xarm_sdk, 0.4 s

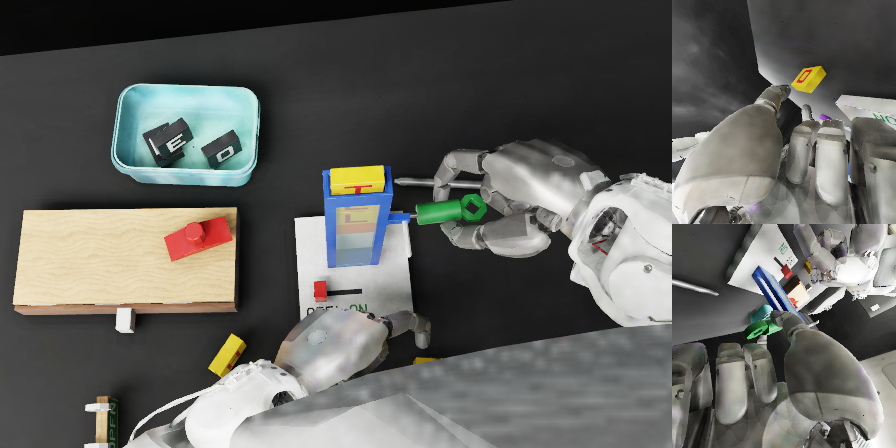R 415 -96 147, 5 61 -79, -100 8 0, 15, tips -42 -84 194, -42 -109 196, -24 -79 96, -4 -83 91, 16 -88 80. L 282 -51 58, -17 -71 -68, 97 -23 -1, 32, tips -45 74 197, -44 114 197, -25 76 99, -5 79 94, 14 82 84. Camera 191 54 871, 31 -5 -95, -17 -99 0
right.set_servo_cartesian([415.1, -96.4, 146.8, -179.8, 37.6, -94.7])
right.set_gripper_position(137)
right.move_thumb(-41.7, -84.3, 193.8)
right.move_index(-42.3, -109.5, 196.2)
right.move_middle(-23.9, -78.6, 96.0)
right.move_ring(-4.3, -82.7, 90.7)
right.move_little(16.4, -88.1, 79.7)
left.set_servo_cartesian([281.9, -51.1, 58.0, -179.5, 47.0, 77.0])
left.set_gripper_position(286)
left.move_thumb(-45.4, 73.6, 197.3)
left.move_index(-44.1, 113.6, 197.0)
left.move_middle(-24.8, 76.2, 99.3)
left.move_ring(-4.7, 78.6, 94.0)
left.move_little(14.2, 82.2, 84.5)

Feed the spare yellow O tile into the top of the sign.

right.set_servo_cartesian([414.9, -96.5, 146.8, -179.7, 37.7, -94.5])
right.set_gripper_position(86)
right.move_thumb(-42.1, -83.5, 194.2)
right.move_index(-42.0, -108.7, 195.9)
right.move_little(16.3, -88.2, 79.6)
left.set_servo_cartesian([281.9, -60.7, 50.1, -179.6, 47.1, 77.3])
left.set_gripper_position(307)
left.move_index(-44.1, 113.5, 196.9)
